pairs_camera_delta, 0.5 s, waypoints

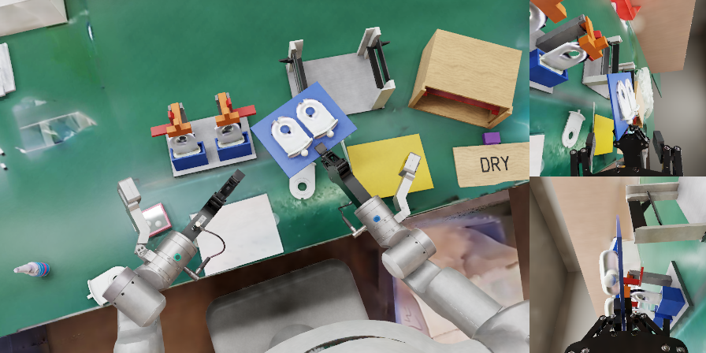R 111 -52 931, -60 -77 22, 2 26 97, 4. L -61 15 863, 56 -69 46, 31 -34 -89, 70. Camera 1036, 0 -23 -97

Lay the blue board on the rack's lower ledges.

R: position x=+64 y=-134 z=+52 rotation rx=+0.8 ry=+6.0 rz=+25.5 grip=-4 | L: position x=-11 y=-86 z=-13 rotation rx=-0.4 ry=-34.2 rz=+5.9 grip=+1
